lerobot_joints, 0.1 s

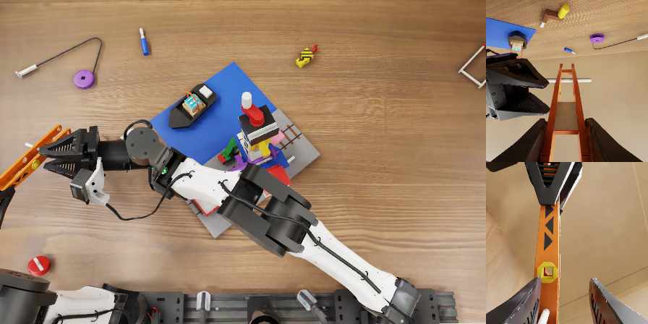R joints 59 154 110 58 -37 -59, 268 383 189, -10 97 20, 40 -14 90, 38. L joints 74 95 70 -81 59 -74, 204 450 209, 80 -35 -48, 39 92 -2, 27. Camera 29 21 890, 31 1 -95, -1 -100 -1
{"right_j1.pos": 58.9, "right_j2.pos": 153.7, "right_j3.pos": 109.8, "right_j4.pos": 58.2, "right_j5.pos": -36.8, "right_j6.pos": -59.0, "right_grip.pos": 42, "left_j1.pos": 74.5, "left_j2.pos": 95.0, "left_j3.pos": 70.2, "left_j4.pos": -80.8, "left_j5.pos": 59.2, "left_j6.pos": -74.2, "left_grip.pos": 30}

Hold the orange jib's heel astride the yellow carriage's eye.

{"right_j1.pos": 58.7, "right_j2.pos": 157.1, "right_j3.pos": 112.1, "right_j4.pos": 58.6, "right_j5.pos": -36.1, "right_j6.pos": -59.5, "right_grip.pos": 41, "left_j1.pos": 74.5, "left_j2.pos": 95.0, "left_j3.pos": 70.2, "left_j4.pos": -80.8, "left_j5.pos": 59.2, "left_j6.pos": -74.3, "left_grip.pos": 0}
